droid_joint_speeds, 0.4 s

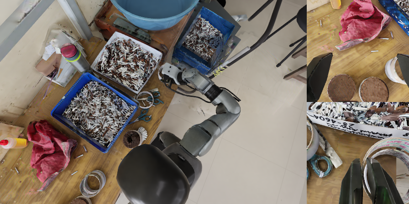R joints 9 -65 -25 -10 46 38 37, 259 -306 57, 67 28 -69, 38 -93 -1, 7. L joints 18 80 72 3 -27 60 -84, 214 365 205, 71 -34 -62, -39 -92 5, 82. Camera 92 -36 794, 16 -20 -97, -75 -66 1

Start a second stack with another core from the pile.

[0.04, -0.07, -0.15, -0.05, 0.08, 0.12, 0.03, 1.00, 0.00, 0.00, 0.00, 0.00, 0.00, 0.00, 0.00, 0.00]
